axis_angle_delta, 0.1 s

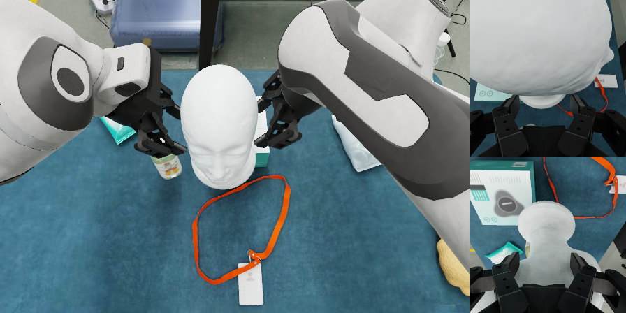R 509 -47 310, -4 52 -85, -100 -6 1, 65. L 488 103 313, 3 -53 -85, -100 -9 2, 65. Camera 198 -9 861, 40 1 -91, 3 -100 0

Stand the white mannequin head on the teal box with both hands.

right position: 4.8 -0.2 -0.9; rotation: 0.36 0.01 0.93 1.5; gripper: 6.5
left position: 4.9 -2.2 -0.8; rotation: -0.63 -0.77 -0.10 0.9
